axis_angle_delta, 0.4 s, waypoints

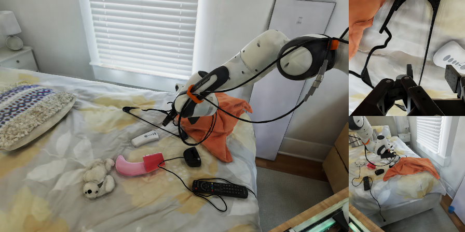R 751 308 57, 41 30 -86, -59 81 -1, 51. Camera -51 667 710, 73 -36 -58, -43 -90 3

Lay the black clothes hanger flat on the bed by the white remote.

position: -2.8 -1.1 3.0; rotation: -0.62 0.40 0.68 2.4; gripper: 6.0
